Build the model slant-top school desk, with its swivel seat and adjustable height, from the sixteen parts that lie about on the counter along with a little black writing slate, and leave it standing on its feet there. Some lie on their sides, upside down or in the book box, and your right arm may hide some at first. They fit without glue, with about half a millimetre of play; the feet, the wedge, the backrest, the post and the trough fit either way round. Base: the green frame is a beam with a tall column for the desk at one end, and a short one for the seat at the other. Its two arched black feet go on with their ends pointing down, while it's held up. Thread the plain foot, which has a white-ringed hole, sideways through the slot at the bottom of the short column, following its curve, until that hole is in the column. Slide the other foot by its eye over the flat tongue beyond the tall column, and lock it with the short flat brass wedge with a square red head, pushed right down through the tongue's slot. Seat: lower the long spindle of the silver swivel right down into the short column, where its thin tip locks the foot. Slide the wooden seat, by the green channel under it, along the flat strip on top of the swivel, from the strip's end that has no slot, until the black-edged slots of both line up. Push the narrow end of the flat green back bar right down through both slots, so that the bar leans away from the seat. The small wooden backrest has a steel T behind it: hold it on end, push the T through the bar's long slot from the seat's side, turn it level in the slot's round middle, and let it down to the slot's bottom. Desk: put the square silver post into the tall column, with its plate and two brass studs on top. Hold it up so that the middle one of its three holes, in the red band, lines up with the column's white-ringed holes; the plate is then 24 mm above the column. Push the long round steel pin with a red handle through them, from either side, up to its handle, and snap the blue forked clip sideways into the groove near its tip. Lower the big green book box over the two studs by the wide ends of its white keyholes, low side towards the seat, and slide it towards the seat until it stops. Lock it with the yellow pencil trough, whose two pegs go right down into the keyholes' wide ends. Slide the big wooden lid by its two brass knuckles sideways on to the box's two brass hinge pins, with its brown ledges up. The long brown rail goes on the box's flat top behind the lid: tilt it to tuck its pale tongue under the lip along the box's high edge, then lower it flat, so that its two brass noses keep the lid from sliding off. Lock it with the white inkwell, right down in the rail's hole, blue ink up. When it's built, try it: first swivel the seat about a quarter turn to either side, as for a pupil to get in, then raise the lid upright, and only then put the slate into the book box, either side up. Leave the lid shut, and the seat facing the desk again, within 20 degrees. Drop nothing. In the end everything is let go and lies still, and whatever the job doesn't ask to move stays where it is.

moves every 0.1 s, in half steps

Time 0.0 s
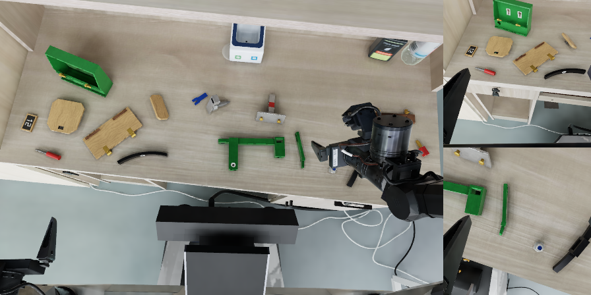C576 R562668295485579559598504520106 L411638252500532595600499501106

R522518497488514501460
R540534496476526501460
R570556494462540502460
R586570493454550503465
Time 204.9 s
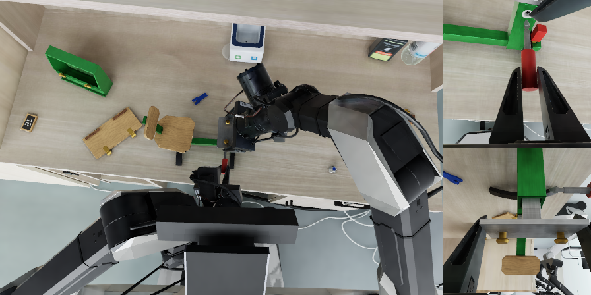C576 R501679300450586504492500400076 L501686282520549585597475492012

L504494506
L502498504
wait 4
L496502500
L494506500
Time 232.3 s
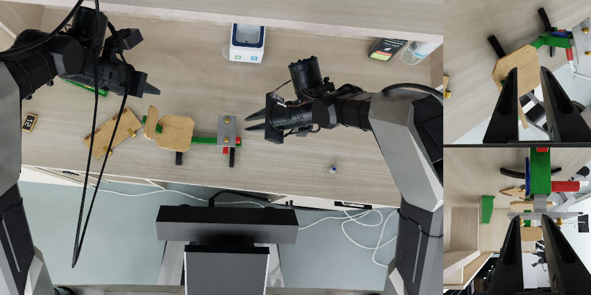C576 R513674304429571505493500400018 L464660320559580507576447461018

hold
hold
hold
R525492509506504496500 L484504507494484496511
R549486517511506489500 L469508512486470493511
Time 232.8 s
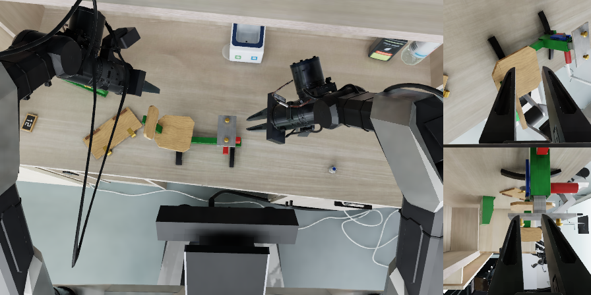C576 R515674305431572507492502400018 L462660321560579509577445468024

R567478524515508487500 L447514517479452487508
R570474526517510487500 L437516521475442483500
R547482517512508491500 L431516522471438484500
R523488509506504496500 L431516522471438484500
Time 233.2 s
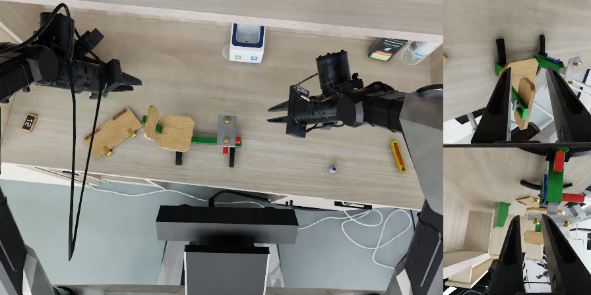C576 R526671309436575517488511401018 L450663325563575520574434512029

R506494504 L431518522473438483500
R504498502 L431518520473438483500
L433518520473438483500
L433516522473438481500
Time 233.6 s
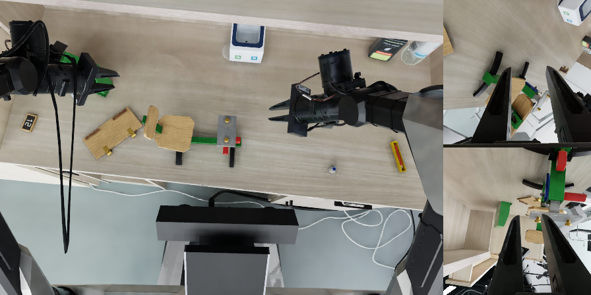C576 R526670309437575517488512402018 L437666330560572533551433554029

L435516522473440481500
L433518522473440483500
L433520522473438483500
L433522522473438483500
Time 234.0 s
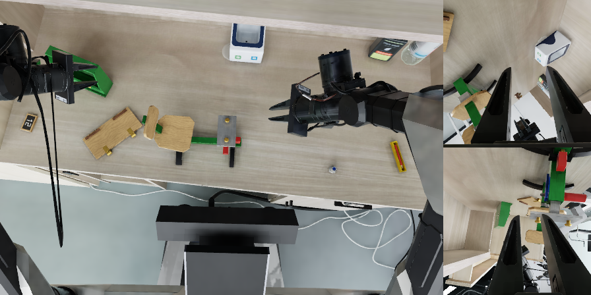C576 R527670309437575517488512402018 L424667335553572545511442581029

L433524520473438483500
L433522522471440484500
L433522522471440484500
L433522524473438483500
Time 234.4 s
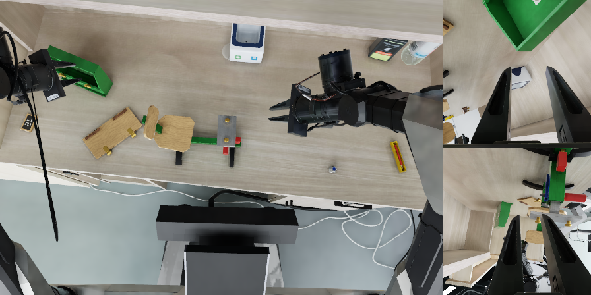C576 R527670309437576517488512402018 L411672339541576550466461586029

L433518524473438483500
L433520524473440481500
L433520526473440483500
L433520524471438484500
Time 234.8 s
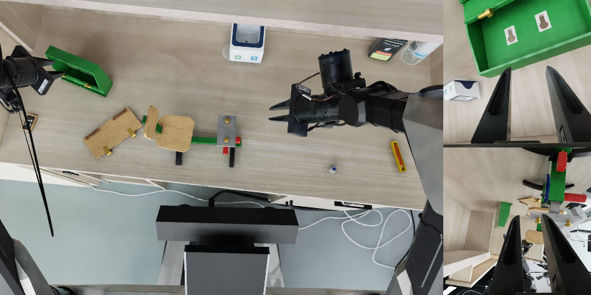C576 R527670309437576517488512402018 L398675343528582549428484567029

L435520526473442483500
L435522528475444483500
L451530527483464491500
L469538524494486498500
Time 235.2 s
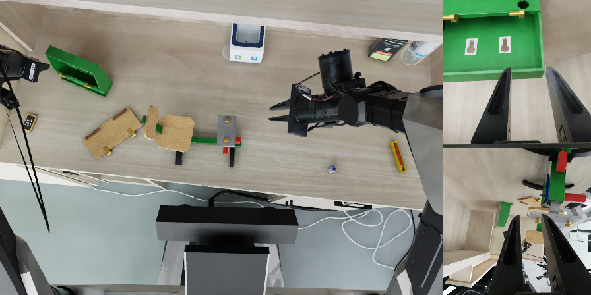C576 R527670309437576517488512402018 L387678348520587546410499543029

L483538519
L489534515
L491524511
L494516506
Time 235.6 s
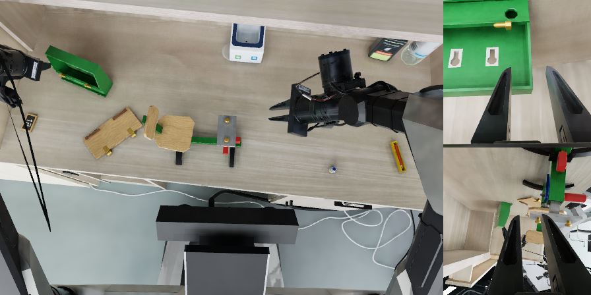C576 R527670309437576517488512402018 L385683351520587546409499542029

L498510502
L498508502
L500506500
L500506498
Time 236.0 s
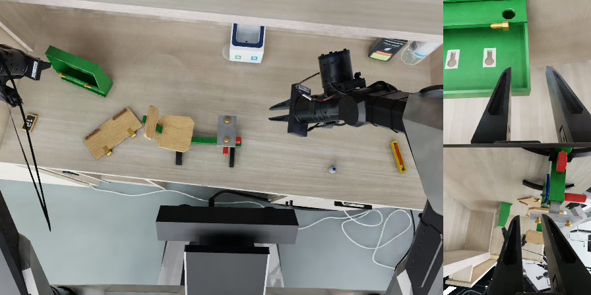C576 R527670309437576517488512402018 L385684352520587546409499542029

L500506498
L500506498
L500506498
hold
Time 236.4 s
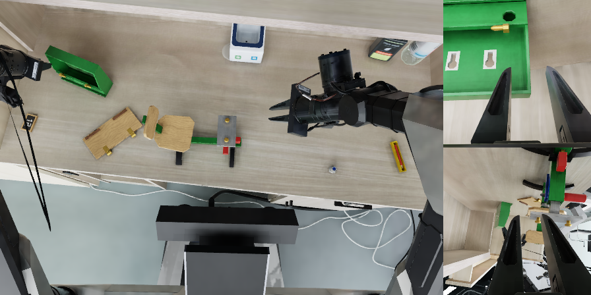C576 R527670309437576517488512402018 L385684351520587545409499542029

hold
hold
hold
L504510508
L511522513500500498500
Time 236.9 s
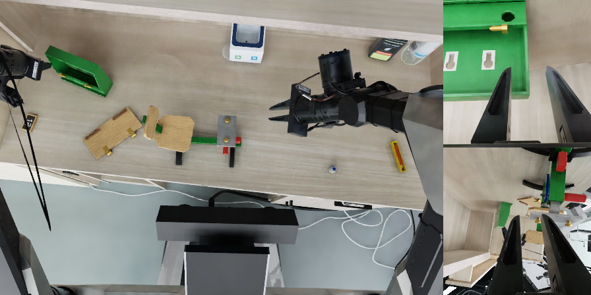C576 R527670309437576517488512402018 L385685352520587546409499541029

L513534517
L517542521
L515536519
L513528515
